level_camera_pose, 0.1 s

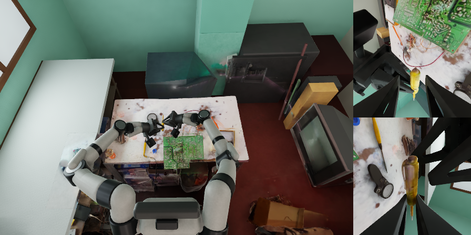R -100 1035 620, -87 48 13, -48 -88 7, 13. L -119 1020 568, 72 63 29, -63 77 -8, 37. Camera 1239, -2 85 53, 100 3 0
R475759405413548513452412507013 L470755392572563529437577492037

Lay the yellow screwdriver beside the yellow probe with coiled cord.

R475759405413548513452412507000 L471756393571564530435576492039
